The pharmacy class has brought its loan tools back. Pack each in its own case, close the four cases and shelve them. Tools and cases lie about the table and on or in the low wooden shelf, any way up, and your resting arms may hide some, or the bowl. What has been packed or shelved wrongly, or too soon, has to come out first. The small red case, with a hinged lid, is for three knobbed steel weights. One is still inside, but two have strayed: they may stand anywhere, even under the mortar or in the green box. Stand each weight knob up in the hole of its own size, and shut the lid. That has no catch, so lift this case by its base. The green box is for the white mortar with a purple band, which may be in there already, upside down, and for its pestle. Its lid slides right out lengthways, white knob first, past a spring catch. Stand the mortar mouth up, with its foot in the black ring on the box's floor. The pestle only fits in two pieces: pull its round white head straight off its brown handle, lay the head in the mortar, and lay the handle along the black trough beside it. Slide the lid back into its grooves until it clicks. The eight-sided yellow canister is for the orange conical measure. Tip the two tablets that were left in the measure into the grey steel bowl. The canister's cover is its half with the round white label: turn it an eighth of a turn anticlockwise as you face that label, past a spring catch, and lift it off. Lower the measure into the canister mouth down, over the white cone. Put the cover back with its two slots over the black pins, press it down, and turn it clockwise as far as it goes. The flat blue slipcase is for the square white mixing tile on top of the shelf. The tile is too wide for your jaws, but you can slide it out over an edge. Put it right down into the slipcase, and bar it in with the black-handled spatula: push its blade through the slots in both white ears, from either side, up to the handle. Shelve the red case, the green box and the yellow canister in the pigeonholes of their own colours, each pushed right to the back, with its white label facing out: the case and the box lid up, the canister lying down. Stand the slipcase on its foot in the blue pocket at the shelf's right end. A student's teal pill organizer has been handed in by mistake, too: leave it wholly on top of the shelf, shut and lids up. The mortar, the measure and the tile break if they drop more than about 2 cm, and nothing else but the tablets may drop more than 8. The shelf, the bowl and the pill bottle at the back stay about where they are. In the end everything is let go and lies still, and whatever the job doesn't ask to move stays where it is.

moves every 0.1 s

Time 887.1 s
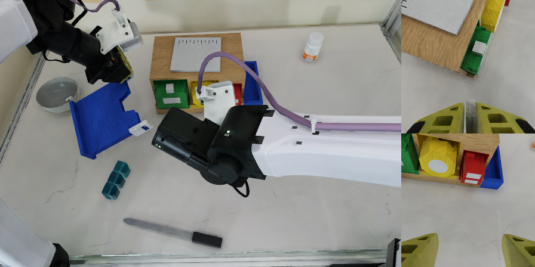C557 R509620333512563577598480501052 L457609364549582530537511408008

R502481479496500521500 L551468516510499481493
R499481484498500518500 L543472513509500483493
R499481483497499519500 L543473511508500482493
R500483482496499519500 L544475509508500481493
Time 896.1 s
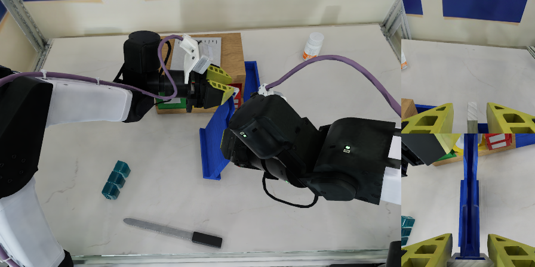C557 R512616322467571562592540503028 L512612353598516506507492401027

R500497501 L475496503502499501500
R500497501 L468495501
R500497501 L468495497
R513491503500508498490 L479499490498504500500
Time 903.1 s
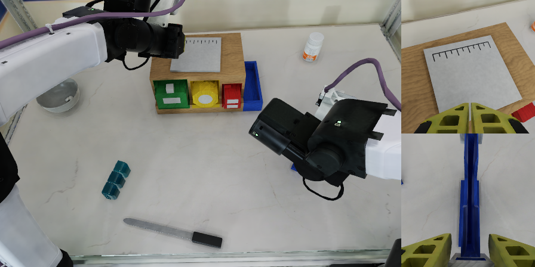C557 R553624326536571560587498451040 L482607382539567564591483463000

R500490497501502499521 L496518507493490508500
R500480494503504500500 L498518505494492507500
R499478494504504500500 L501518503495495505500
R500478491503504499500 L502517502495497504500
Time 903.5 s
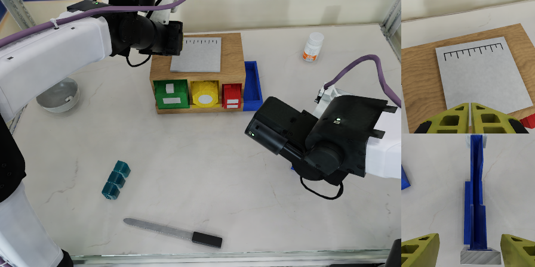C557 R551620326535571562586501450050 L480608383532569565594486469000

R503482488501504498500 L503516501496498503500
R503483487501503498500 L504516501496499503500
R503485489501503497500 L505515502496499503500
R503489489499501497500 L505515501496499503500
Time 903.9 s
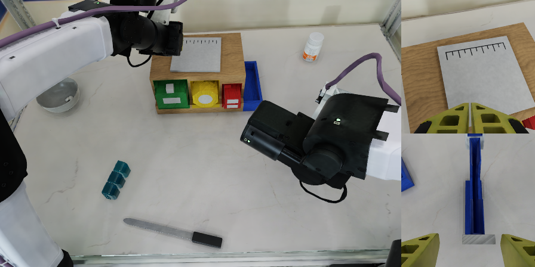C557 R550617323535570562586502449050 L480608384530570565594486470000

R502492490498500497500 L504514501496499502500
R501494490498500497500 L502509499
R500495489497499498500
R500495490497499498500 L500498501
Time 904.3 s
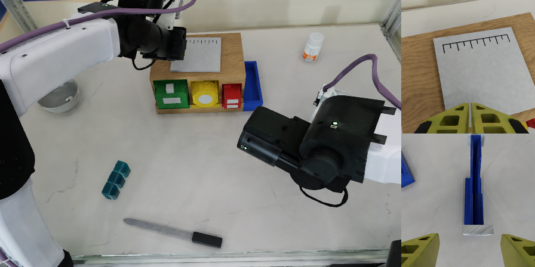C557 R549617321535570562587500451050 L481612384528573562595487472000

R501495492497500498500 L501497501
R502496493
R503496494
R503497494
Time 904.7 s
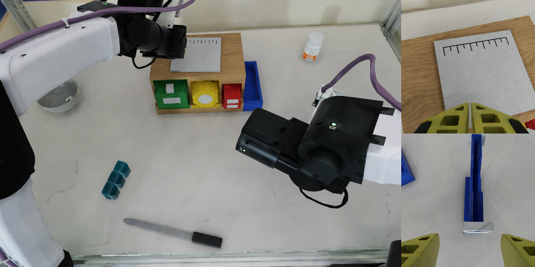C557 R548616321535570562587499451050 L481611384528572563595487472000

R503496494
R503496495
R503497495
R502499496
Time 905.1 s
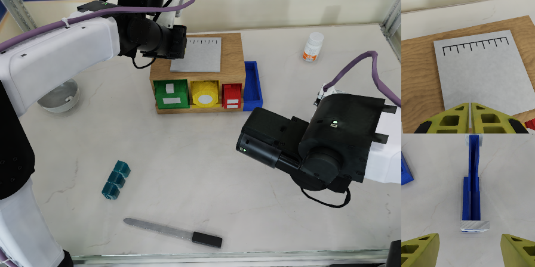C557 R549615320536571561587498451050 L481611384529572563595487472000

R502500497
hold
hold
hold
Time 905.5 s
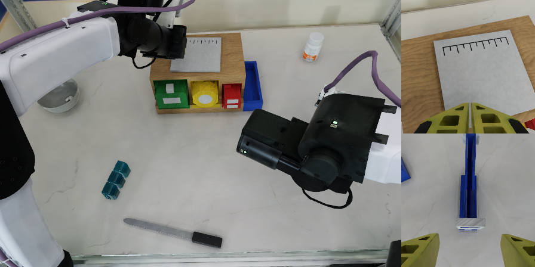C557 R549615319537571560587497450050 L481611384529572563595487472000

hold
L505504509
L510506518499500501500
L517508528
L520510532498500501500
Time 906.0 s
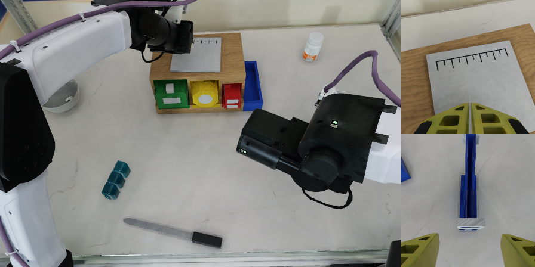C557 R549615319537571560587497450050 L486613391529573563595487471000

L518509529
L516509529
L516510530497500501500
L511508522
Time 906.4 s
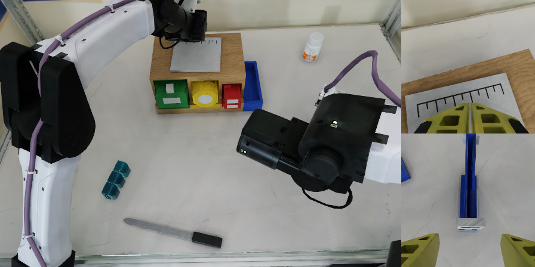C557 R549615319537571560587497450050 L493615402529572563595487471000

L507511520497500502500
L503514516496500502500
L503510516
L499515513
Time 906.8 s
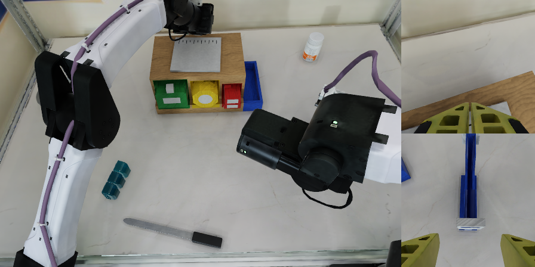C557 R549615319537571560587497450050 L496616409529572563595487471000

L495517510497500502500
L495514509
L495515505499500501500
L495514503
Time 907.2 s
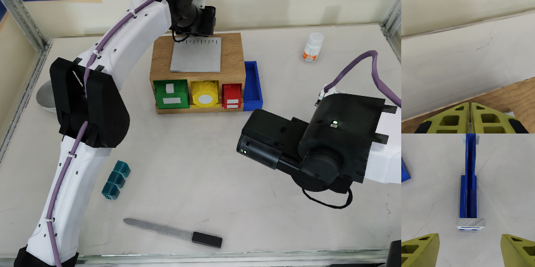C557 R549615319537571560587497450050 L497620411529573562595487471000

L494513503
L495504505
L494505502
L493508500
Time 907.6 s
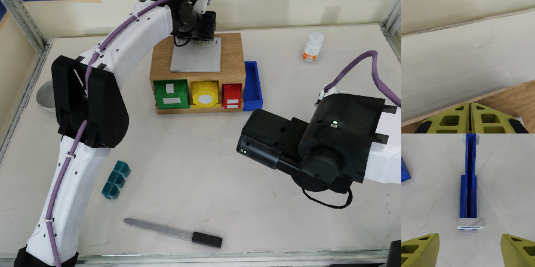C557 R549615319537571560587497450050 L497623412529573562595487471000

L493508499
L493508499
L493508498
L492509498497500501500
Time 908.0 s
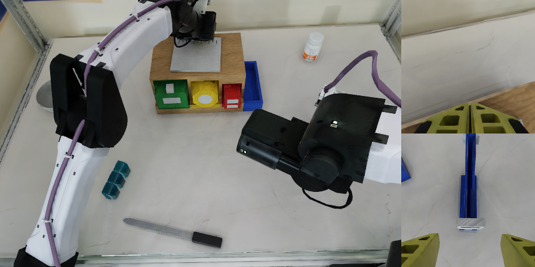C557 R549615319537571560587497450050 L498623412529572563595487470000

L492508497497500501500
L492509497497500501500
L492509497497500502500
L492508497497500502500
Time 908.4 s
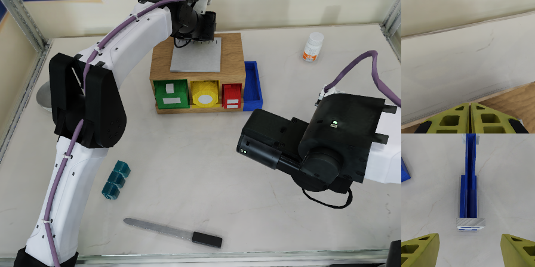C557 R549615319537571560587497450050 L498623412530571564595487470000

L492508497497500502500
L493508497497500502500
L493508497497500502500
L493508497496500502500
